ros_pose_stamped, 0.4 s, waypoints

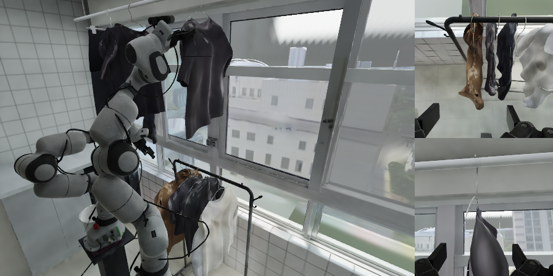R 421 -38 2222, 95 11 30, 13 -99 -4, 88. L 345 285 1485, 46 -2 -89, 1 -100 2, 88. Camera -344 -856 2104, 69 63 -36, 67 -74 0
right_pose: {position: {x: 0.4207, y: -0.0380, z: 2.2225}, orientation: {x: -0.590, y: -0.023, z: -0.805, w: 0.065}}
right_gripper: {position: 0.0884}
left_pose: {position: {x: 0.3453, y: 0.2853, z: 1.4854}, orientation: {x: 0.971, y: 0.009, z: 0.238, w: 0.010}}
left_gripper: {position: 0.0884}

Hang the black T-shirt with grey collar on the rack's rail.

right_pose: {position: {x: 0.4205, y: -0.0376, z: 2.2235}, orientation: {x: -0.589, y: -0.023, z: -0.805, w: 0.065}}
right_gripper: {position: 0.0346}
